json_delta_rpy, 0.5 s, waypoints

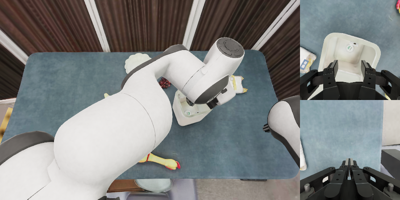R 372 -438 258, 0 1 -100, -100 3 0, 1. L 498 -209 205, 1 0 -100, -56 83 0, 46. Camera 210 -27 872, 39 2 -92, 3 -100 -1

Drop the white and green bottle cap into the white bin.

{"right": {"rotation": {"roll": -0.1, "pitch": 0.1, "yaw": 0.0}, "grip": 0.00}, "left": {"position": {"x": -12.9, "y": -4.1, "z": 79.9}, "rotation": {"roll": -0.1, "pitch": 0.4, "yaw": 0.8}, "grip": 0.84}}
